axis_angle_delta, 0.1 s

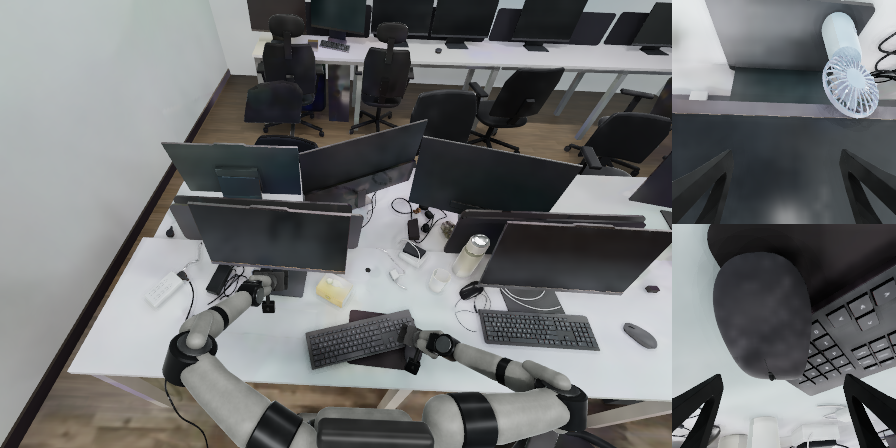R 349 -229 70, 34 -4 -94, 33 94 8, 89. L 508 304 193, 68 3 -73, -6 100 -1, 76. Camera -50 76 1176, 64 1 -77, 5 -100 3

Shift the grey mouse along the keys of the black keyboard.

right position: -1.2 -0.2 -0.6; rotation: 0.55 -0.29 0.79 1.8; gripper: 9.0
left position: 0.0 0.0 0.0; gripper: 7.6
